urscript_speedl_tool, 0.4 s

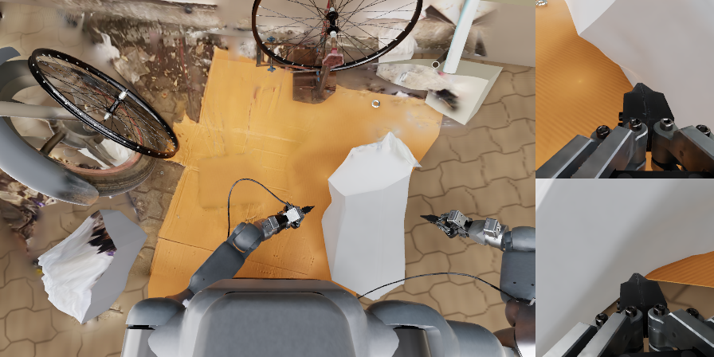R 531 1131 116, -64 69 33, 46 0 89, 0. L 145 1189 159, 82 41 40, 44 0 -90, 0. Camera 1319, -2 97 22, 100 2 0

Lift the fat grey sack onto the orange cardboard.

speedl(in_tool([-0.005, -0.001, 0.006, 0.02, 0.00, -0.03]), a=5) # right
rq_move(255) # right
speedl(in_tool([0.003, 0.007, 0.018, -0.01, 0.02, 0.02]), a=5) # left
rq_move(255) # left
